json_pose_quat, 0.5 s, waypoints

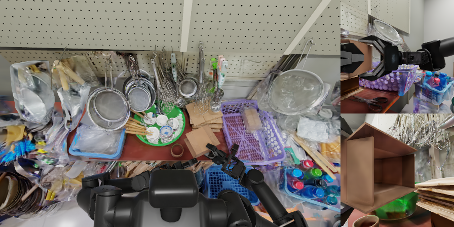R 328 -188 210, 56 83 3, -3 5 -100, 92. L 246 -126 219, 43 -90 -6, -3 6 -100, 0. Camera 7 10 1172, 49 0 -87, 2 -100 1
{"right": {"position": [0.328, -0.188, 0.210], "rotation": [0.691, -0.662, 0.223, -0.188], "gripper": 0.092}, "left": {"position": [0.246, -0.126, 0.219], "rotation": [0.154, -0.162, 0.711, -0.667], "gripper": 0.000}}

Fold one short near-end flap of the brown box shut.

{"right": {"position": [0.328, -0.188, 0.211], "gripper": 0.084}, "left": {"position": [0.288, -0.136, 0.215], "rotation": [0.156, -0.162, 0.710, -0.667]}}
